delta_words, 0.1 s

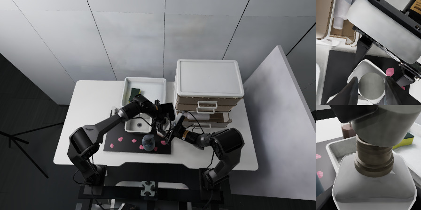R 19 917 338, -80 34 50, 53 -1 85, 67. L 27 825 337, 44 90 5, 11 0 -99, 31. Camera 1047, -1 89 46, 100 1 0

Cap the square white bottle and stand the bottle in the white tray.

R right 0 tipaway 0 close 10 L left 1 down 12 away 1 tipaway 0 close 10
